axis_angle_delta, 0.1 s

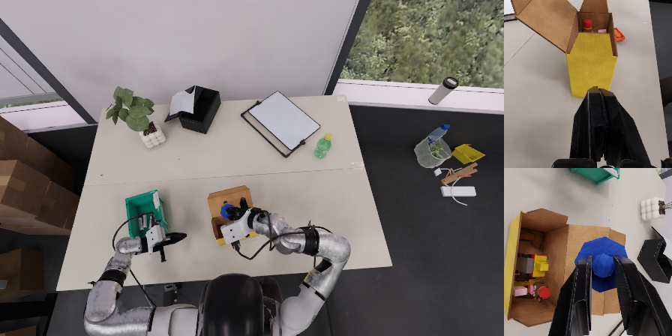R 277 33 250, 36 67 -65, 71 26 66, 18. L 231 189 155, 26 -87 -42, -96 -29 1, 0. Camera 69 -32 1002, 43 -1 -90, -2 -100 0

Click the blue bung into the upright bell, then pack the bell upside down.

right position: 0.2 0.5 -0.9; rotation: -0.12 0.94 -0.33 12.5; gripper: 0.0
left position: 0.0 0.0 0.0
